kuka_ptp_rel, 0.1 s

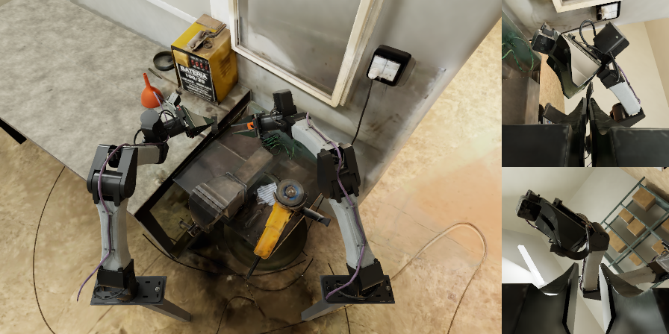R joints 21 147 123 -16 -57 101, 502 25 240, 9 93 -34, -73 -17 -66, 23. L joints -7 132 79 60 55 -87, 511 114 269, 47 -88 6, -17 -2 99, 3. Camera -148 -18 1065, 51 -1 -86, 0 -100 0

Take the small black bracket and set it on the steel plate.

R: PTP_REL {A1 -0.75, A2 0.02, A3 0.81, A4 -1.97, A5 -0.78, A6 -1.32}
R: GRIP(23.2)
L: PTP_REL {A1 -0.21, A2 -1.25, A3 0.60, A4 -9.04, A5 -2.31, A6 7.69}
L: GRIP(0.0)
